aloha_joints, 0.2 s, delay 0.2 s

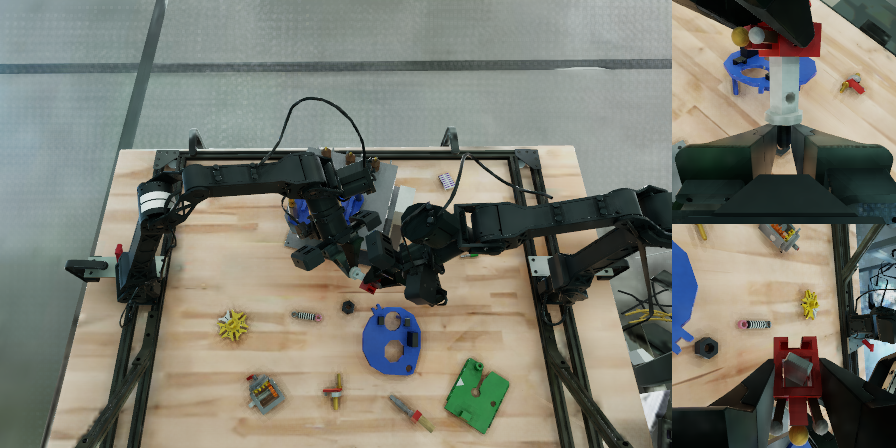R joints 0 84 61 -19 -13 -84, -35 -43 201, -22 73 -64, 11 67 73, 24. L joints 16 121 102 -59 45 -124, 0 -3 161, -64 -35 -68, -62 76 19, 10. Camera -310 19 1023, 43 1 -90, 0 -100 -1
[0.273, 2.104, 1.774, -1.023, 0.785, -2.162, 0.12, 0.007, 1.465, 1.066, -0.334, -0.219, -1.458, 0.30]

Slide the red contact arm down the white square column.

[0.273, 2.104, 1.774, -1.022, 0.785, -2.162, 0.00, -0.010, 1.490, 1.066, -0.313, -0.236, -1.477, 0.00]
